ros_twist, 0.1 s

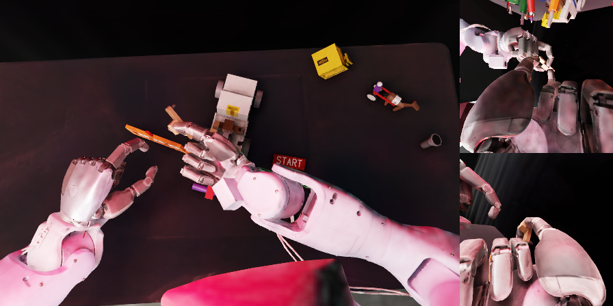R 444 99 252, 47 76 45, -12 -45 88, 10, tips -47 -80 195, -45 -98 196, -28 -75 101, -8 -76 93, 11 -84 84. L 394 156 229, 44 -78 -45, 86 20 48, 31, tips -49 75 196, -47 115 195, -28 79 97, -7 80 91, 12 87 82. Camera 240 24 946, 20 -2 -98, -11 -99 0

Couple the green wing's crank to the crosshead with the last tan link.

right_twist: {linear: {x: 0.000, y: 0.000, z: 0.000}, angular: {x: 0.00, y: 0.00, z: 0.00}}
right_gripper: {position: 0.000}
right_thumb: {thumb_x: 0.000, thumb_y: 0.000, thumb_z: 0.000}
right_index: {index_x: 0.000, index_y: 0.000, index_z: 0.000}
right_middle: {middle_x: 0.000, middle_y: 0.000, middle_z: 0.000}
right_ring: {ring_x: 0.000, ring_y: 0.000, ring_z: 0.000}
right_little: {little_x: 0.000, little_y: 0.000, little_z: 0.000}
left_twist: {linear: {x: 0.023, y: -0.029, z: 0.058}, angular: {x: -0.45, y: -0.24, z: 0.24}}
left_gripper: {position: 0.033}
left_thumb: {thumb_x: 0.000, thumb_y: 0.000, thumb_z: 0.000}
left_index: {index_x: 0.000, index_y: 0.000, index_z: 0.000}
left_middle: {middle_x: 0.000, middle_y: 0.000, middle_z: 0.000}
left_ring: {ring_x: 0.000, ring_y: 0.000, ring_z: 0.000}
left_little: {little_x: 0.000, little_y: 0.000, little_z: 0.000}
